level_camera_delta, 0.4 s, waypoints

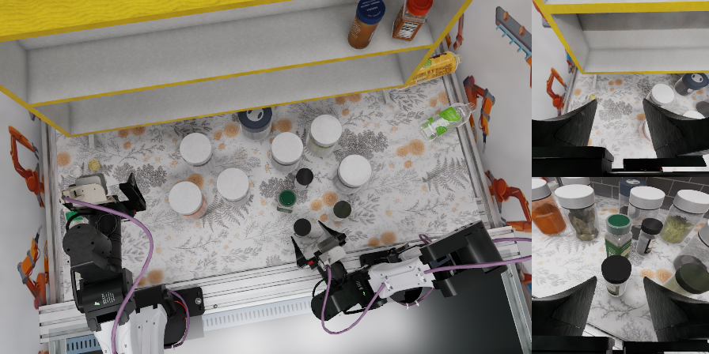R 107 1061 99, -49 11 86, 87 -3 50, 76. L -312 842 185, -16 22 96, 99 0 16, 77. Camera 1130, 0 98 22, 100 0 0

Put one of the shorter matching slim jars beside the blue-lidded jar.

R487498508502500506501 L500500500500500500499
